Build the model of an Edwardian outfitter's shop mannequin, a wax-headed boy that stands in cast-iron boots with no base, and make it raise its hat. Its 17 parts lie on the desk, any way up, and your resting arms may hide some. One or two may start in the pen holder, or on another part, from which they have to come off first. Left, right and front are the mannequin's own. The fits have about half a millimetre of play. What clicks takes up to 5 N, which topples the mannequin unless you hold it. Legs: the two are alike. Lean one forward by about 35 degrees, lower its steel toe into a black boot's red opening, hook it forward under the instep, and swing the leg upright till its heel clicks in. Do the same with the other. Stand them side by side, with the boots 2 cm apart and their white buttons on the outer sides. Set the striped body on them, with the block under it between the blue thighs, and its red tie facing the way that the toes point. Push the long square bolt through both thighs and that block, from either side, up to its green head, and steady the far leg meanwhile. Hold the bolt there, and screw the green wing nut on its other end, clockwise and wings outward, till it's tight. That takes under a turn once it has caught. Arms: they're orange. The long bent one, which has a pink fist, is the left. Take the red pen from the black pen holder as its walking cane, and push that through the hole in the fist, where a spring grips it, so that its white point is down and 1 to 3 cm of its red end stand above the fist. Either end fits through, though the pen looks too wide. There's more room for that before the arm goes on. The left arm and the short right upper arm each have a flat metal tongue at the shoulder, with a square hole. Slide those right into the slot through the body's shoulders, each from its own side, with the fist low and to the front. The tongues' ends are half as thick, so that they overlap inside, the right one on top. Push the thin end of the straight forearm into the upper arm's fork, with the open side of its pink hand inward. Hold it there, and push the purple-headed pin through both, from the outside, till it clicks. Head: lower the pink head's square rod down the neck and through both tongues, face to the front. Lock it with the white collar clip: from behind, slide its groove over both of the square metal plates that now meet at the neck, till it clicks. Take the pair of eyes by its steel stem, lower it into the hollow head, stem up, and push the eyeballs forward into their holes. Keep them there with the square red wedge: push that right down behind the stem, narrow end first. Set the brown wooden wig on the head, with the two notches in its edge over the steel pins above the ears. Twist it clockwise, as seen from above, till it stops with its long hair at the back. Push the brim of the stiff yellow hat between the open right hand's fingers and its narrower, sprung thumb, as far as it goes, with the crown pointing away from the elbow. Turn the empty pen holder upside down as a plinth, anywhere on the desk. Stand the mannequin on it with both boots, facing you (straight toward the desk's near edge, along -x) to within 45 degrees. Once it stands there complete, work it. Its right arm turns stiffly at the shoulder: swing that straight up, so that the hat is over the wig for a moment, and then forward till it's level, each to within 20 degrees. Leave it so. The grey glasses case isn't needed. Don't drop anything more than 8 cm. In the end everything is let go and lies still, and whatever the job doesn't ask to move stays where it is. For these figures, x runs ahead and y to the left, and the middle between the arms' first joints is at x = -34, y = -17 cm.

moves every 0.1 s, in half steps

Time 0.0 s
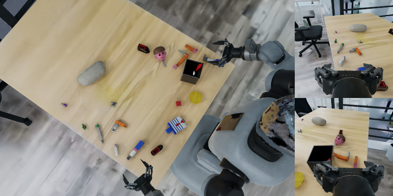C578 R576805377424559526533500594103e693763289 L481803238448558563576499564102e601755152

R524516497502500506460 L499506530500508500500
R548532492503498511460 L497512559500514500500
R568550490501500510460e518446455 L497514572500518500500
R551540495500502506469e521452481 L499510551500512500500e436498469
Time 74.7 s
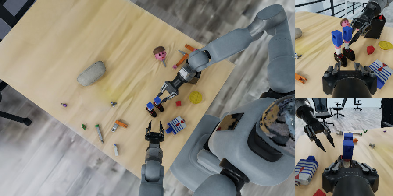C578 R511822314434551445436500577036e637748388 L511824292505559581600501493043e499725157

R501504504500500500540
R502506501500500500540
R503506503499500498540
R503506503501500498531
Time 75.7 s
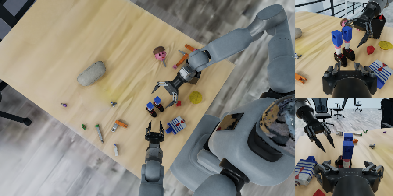C578 R511822314434551444435500576101e638747388 L511824292505559581600501493043e499725157

R525488520
R545470539
R559454549
R561438551501516498500
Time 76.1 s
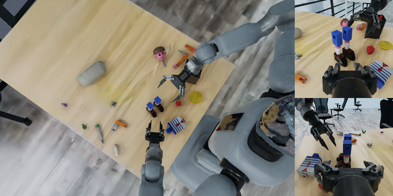C578 R520815322433551446437500578101e648739388 L511824292505559581600501493043e499725157

R556426542501530498500
R563440523500530500500
R568462519500526500500
R566476518499522498500
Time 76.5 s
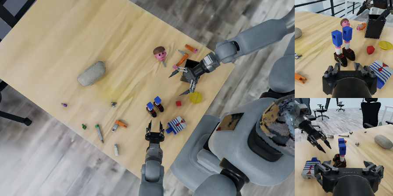C578 R531803330423550462455499589101e666724384 L511824292505559581600501493043e499725157

R566486520499522498500
R571496522499526498500
R573502522499524496500
R573504520497524497500
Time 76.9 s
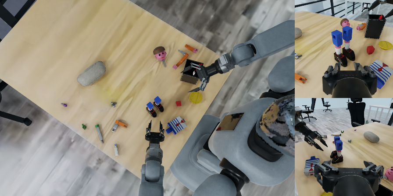C578 R543800335417550475471499596101e676711377 L511824292505559581600501493043e499725157

R574506524499526496500
R575510521498524494500
R573508522499524496500e507432481
R575510526499526498500e496436487
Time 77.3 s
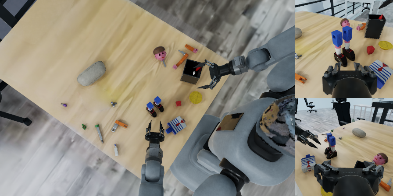C578 R557800341413549491489499599101e681698372 L511824292505559581600501493043e499725157

R573514520499522496500
R573520522498524494500
R573522526499526496500
R571522522497524497500
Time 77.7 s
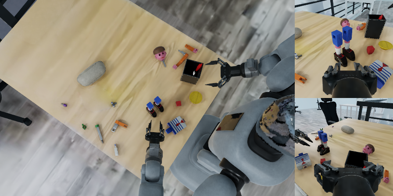C578 R569802346413549506507500600101e680692371 L511824292505559581600501493043e499725157

R565540520499524496500
R558556518501526496500
R547558509497522497500
R530538503497512497500
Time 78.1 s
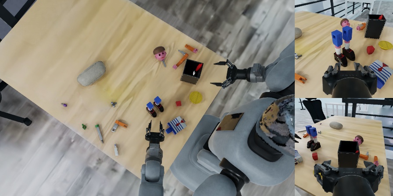C578 R579810350415549520523500597101e678698374 L511824292505559581600501493043e499725157

R506530505499506496500
R489528505
R485526505500502500500
R486522508
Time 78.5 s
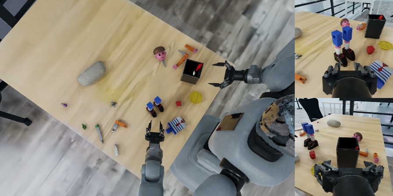C578 R577814351416550522526501597101e677704376 L511824292505559581600501493043e499725157

R489520505501502498500
R493514506
R493512504
R493514504500502500500
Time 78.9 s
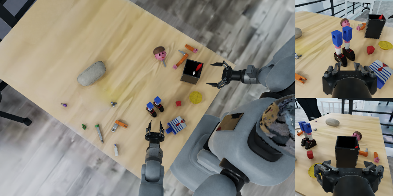C578 R575817352417550523527500596101e676708378 L511824292505559581600501493043e499725157

R492514502
R495514504
R499510504
R501506502
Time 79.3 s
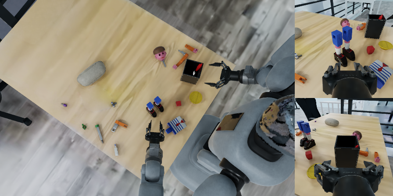C578 R574818353417550524528501596101e675710378 L512824292505559581600501493043e499725157

R502504499
R502504499
R502504499
R502504499
R502504499
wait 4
R481512506
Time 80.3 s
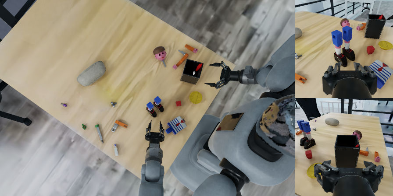C578 R573819353417551524528500596101e675711379 L512824292505559581600501493043e499725157

R464524511
R465514508
R471512507
R473514508
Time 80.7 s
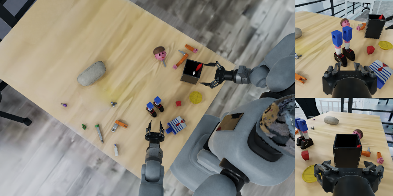C578 R567823355417551524528500596101e673717380 L512824292505559581600501493043e499725157

R473514508
R479510506
R485506505
R487504504
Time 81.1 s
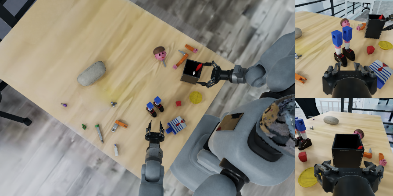C578 R564825356417551524528500596101e672720381 L512824292505559581600501493043e499725157

R489506503
R488506502
R489506503
R487506504
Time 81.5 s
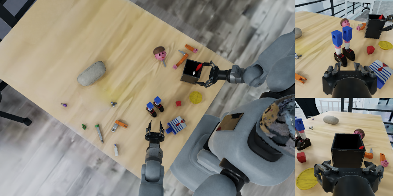C578 R562826356417551524528500596101e671722381 L512824292505559581600501493043e499725157

R489504503
R494502502
hold
hold
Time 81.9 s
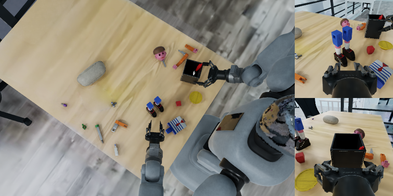C578 R561827357417550524528500596101e670723382 L512824292505559581600501493043e499725157

hold
hold
R500498500500502500460
R500498500500502500460
R499498498500500500460
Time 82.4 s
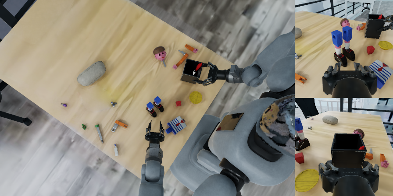C578 R561827357417550525528500596086e670724382 L512824292505559581600501493043e499725157

R499500498500500500460
R499500498500500500460
R499500498500500500460
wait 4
R499482498
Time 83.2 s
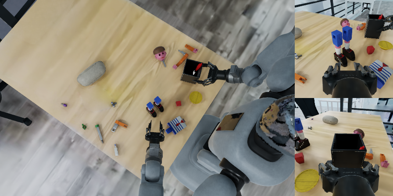C578 R561827357417551525528500596086e671722381 L512824292505559581600501493043e499725157

R499464498
R492424502
R485396507
R451400523501496504490
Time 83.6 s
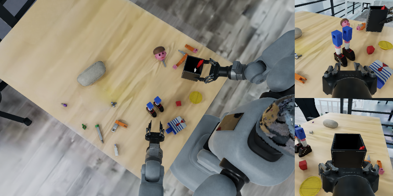C578 R559814357418552524528500596086e675713379 L512824292505559581600501493043e499725157

R419422537501494504490
R415440544502496506490
R426452537501496504490
R433462533
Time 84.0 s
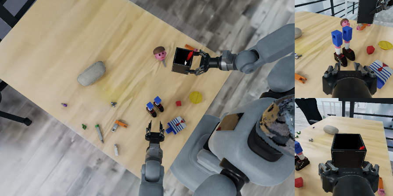C578 R545804364417552521525501597086e675713378 L512824292505559581600501493043e499725157

R452470527503498503490
R451474523503496503490
R444478529
R430468538501496504490
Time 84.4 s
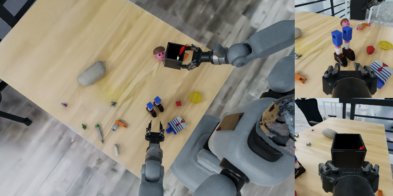C578 R534800369417552519522500597086e673717380 L512824292505559581600501493043e499725157

R451476525
R452484529
R442490530501498502490
R427486536503496503490
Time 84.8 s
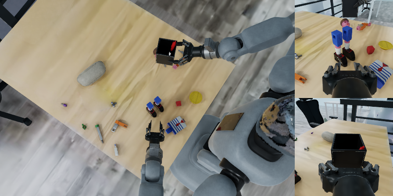C578 R524799374416552517520500598086e667723383 L512824292505559581600501493043e499725157

R450488530
R452496527501498502490e477540507
R442506528e469552507
R433510535501498502490
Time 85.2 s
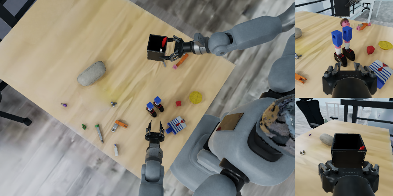C578 R513799379416551516518500598086e661731386 L512824292505559581600501493043e499725157

R456504526
R456510528501498502490
R445520527
R435526532501498502490
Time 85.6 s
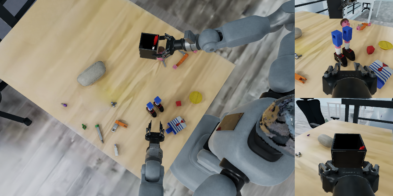C578 R502803383415551514516500599086e653738387 L512824292505559581600501493043e499725157

R455516524
R459522525501498502490
R455530524
R456532526500498500490e461540497
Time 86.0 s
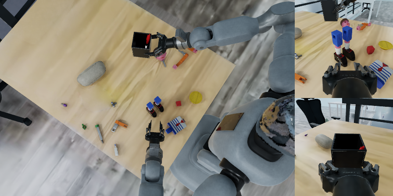C578 R494809387415551512514500599086e645744388 L512824292505559581600501493043e499725157

R463526522e467536495
R477512515
R492516509
R497520505
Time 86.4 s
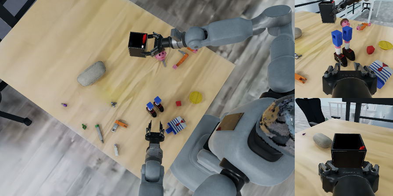C578 R490813390415551512514500599086e641748387 L512824292505559581600501493043e499725157

R499522502
R500520500
R498516501
R499512502
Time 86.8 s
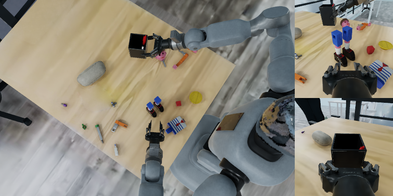C578 R490817390415551512514500599086e640750387 L512824292505559581600501493043e499725157

R498510501
R500512500
R500512500
R501508502
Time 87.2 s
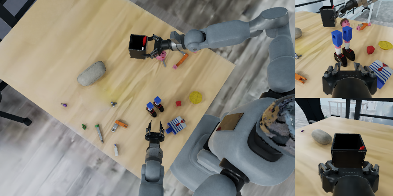C578 R490819390415551512514500599086e640751387 L512824292505559581600501493043e499725157

R498502501
hold
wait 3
R501508502
R501518502
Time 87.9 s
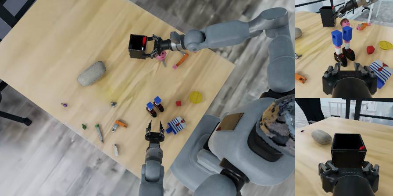C578 R489820390414550512514500599086e639751386 L512824292505559581600501493043e499725157

R502524501
R502522499500502500490
R502518499
R502510499
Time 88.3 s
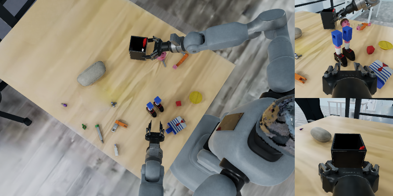C578 R490824390415550512514500599086e639753386 L512824292505559581600501493043e499725157

R501508502
R501510502
R500514500
R499514498
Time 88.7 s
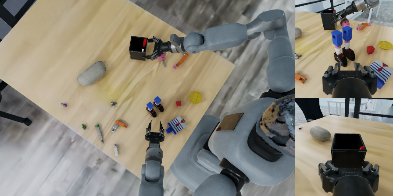C578 R490826390415550513515500599086e638753386 L512824292505559581600501493043e499725157

R499508498
hold
hold
hold
R502502499500500500516 L500500500500500500540
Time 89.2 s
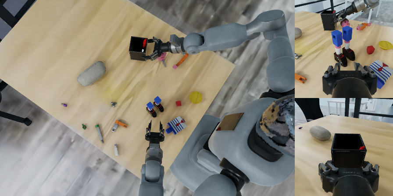C578 R490827390414550513515500599086e638754385 L512824292505559581600501493048e499725157

R502502499500500500516 L500500500500500500540
R500502500500500500515 L500500500500500500536
R500502500500500500505 L500500500500500500517
L500500500500500500507
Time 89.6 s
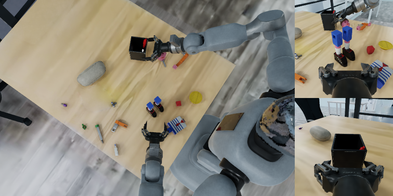C578 R489826390414550513514500599101e638754385 L512824292505559581600501493088e499725157

hold
hold
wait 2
R516492499 L508498491497516503500
R532482497 L516498485495532504500
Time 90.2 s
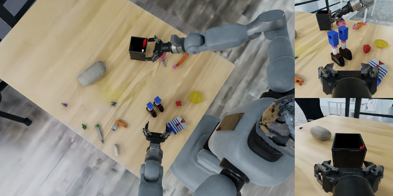C578 R491826390414550513514500599101e640753386 L514824291512560579599501484089e499725157

R548468494500498500500 L506496484495530506500
R555458490501494502500 L502498485495524506500
R557454489501494502500 L504498486495522504500
R546446486499484504500 L506498486495524504500
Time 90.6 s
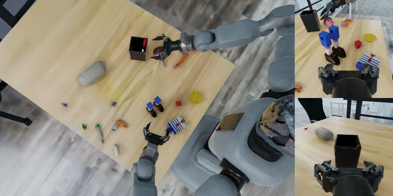C578 R502819387413549508509500600101e650745386 L517823287526563573594502465089e499724157

R533434484498472507500 L506498484493528506500
R521446500502478506500 L503498491495520504500
R517444501502478506500 L504496493497520503500
R518436490500472506500 L512498486495528504500
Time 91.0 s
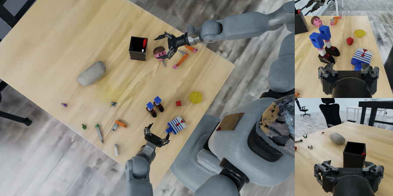C578 R507807383412546489489502599101e656737386 L519823283537567565586503449089e498724158

R514444506502480506500e522484496 L503496491497522505500
R514444504502480506500e517488495 L504496493497520505500
R520440492500474506500 L512498486497526503500
R516446504500480506500 L508496493497522503500
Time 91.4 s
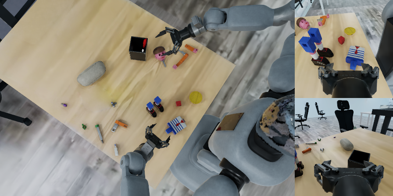C578 R510796381413542474472501596101e659734386 L522823281546569556576503435089e496725161

R512452505502484506500 L502498493497518503500
R512458498501482504500 L504496493497518503500e495514510
R509458502501484504500 L505496494499516502500e496514507
R506466507501490504500 L505498496498512501500
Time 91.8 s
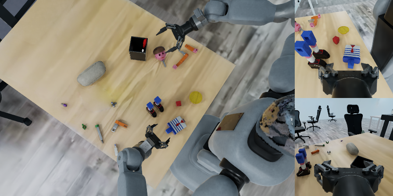C578 R512788380416540463460501592101e659732386 L523822279551571548567502426089e494727163

R505472503501492504500 L505500496498510501500
R503484503 L500498500501506502500
R502492506 L504502501501506502500
R501498504 L509506502499508502500
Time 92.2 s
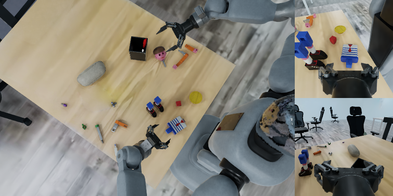C578 R513786380417539461457500590101e659732387 L524823278552572545563503422089e493728164

R501498504 L511506503498510501500
L511506501498508501500
L508508500500508500500
L511508501500508500500
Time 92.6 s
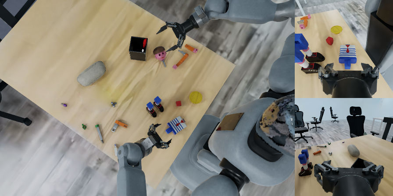C578 R513786380417539461457500590101e659732386 L526824278555573541558502419089e492729167

L507506502
hold
hold
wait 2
L514518511
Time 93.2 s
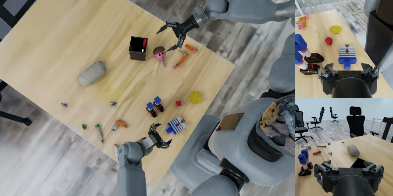C578 R513786380416539461457500590101e659731386 L527825279555573541557502418089e491730168

L526534517
L524528510498502499500
L517524507
L514524512
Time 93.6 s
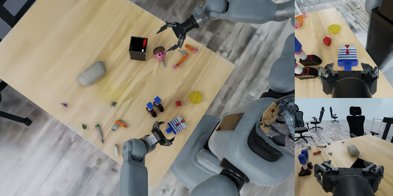C578 R513786380416539461457500590101e659731386 L531831282556573540556502417089e489734172

L518524511
L513518509
L507512504
L505510503
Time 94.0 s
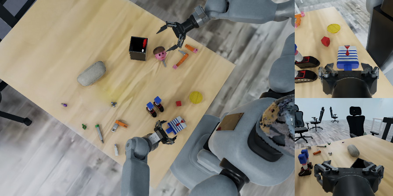C578 R513786380416539461457500590101e659731386 L534834283556573540556502417089e488736174

L506512505
L507512504
L507512504
L506510505
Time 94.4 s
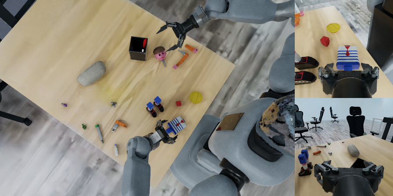C578 R513786380416539461457500590101e659731386 L535836284556573540556502417089e488737176

L506508505
L502506501
hold
hold
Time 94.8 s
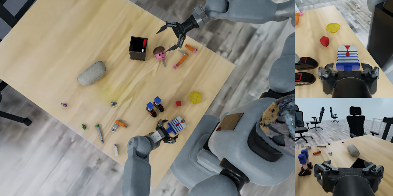C578 R513786380416539461457500590101e659731386 L536836285556573540556502417089e488738176

hold
L500502500500500500460
L500500500500500500460
L500500500500500500460
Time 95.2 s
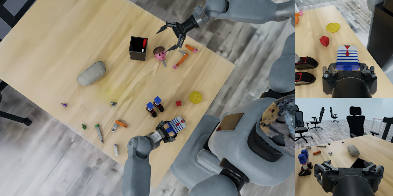C578 R513786380416539461457500590101e659731386 L536837285556573540556502417072e488738176

L500500500500500500460
L500500500500500500460
L500500500500500500460
hold
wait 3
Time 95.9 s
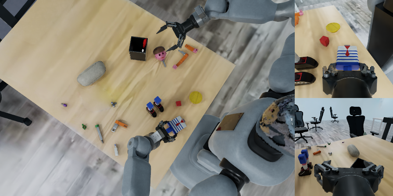C578 R513786380416539461457500590101e659732387 L536837285556573540556502417072e488738176

R498492501484500496460 L500482500
R497484503469498495460 L500464500
R492484509469500495460 L498440507504498501490
R492488509475502495477 L498426513507496502490
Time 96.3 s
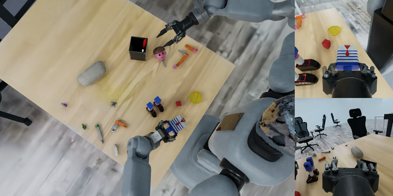C578 R513783380418534454457518589057e656733387 L535829285555573541558502418072e488735174

R495488504477500494489 L498420515507496502490
R497494503486500496500 L501448510506498500490
R495494506487500498500 L492458523511494501490e511498482
R496490501480500498500 L484450538516488504490
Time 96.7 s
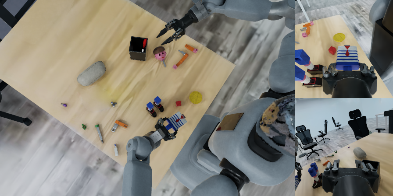C578 R513781381419530450458530586050e654735388 L533819289552571548561508421072e490732170

R494488502478500496500 L481438549520486504490
R496494501486500496500 L491456532515492502490
R495492504486500496500 L488458531515492500490
R494488502480500496500 L483448541517488501490
